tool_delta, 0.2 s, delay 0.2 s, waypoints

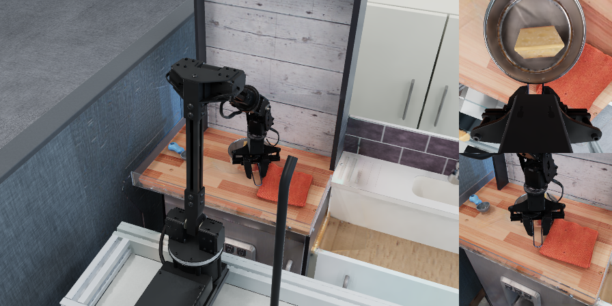R 51 707 829, 0 100 -2, 99 0 11, 19. Camera 767, 0 62 78, 100 1 0

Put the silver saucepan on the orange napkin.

R467536491499503494481
